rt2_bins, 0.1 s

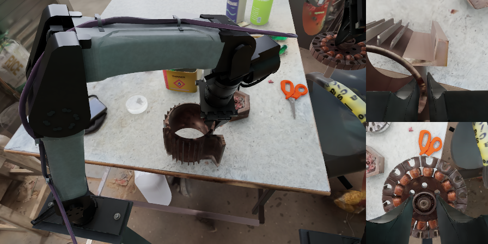R 369 -238 276, 61 12 -78, 19 -98 0, 30. L 235 24 111, 29 17 -94, 24 -97 -10, 9. Camera -86 6 564, 57 16 -81, 17 -98 -8

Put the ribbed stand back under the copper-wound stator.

0 128 128 128 128 128 128 255 133 141 127 128 129 146 255
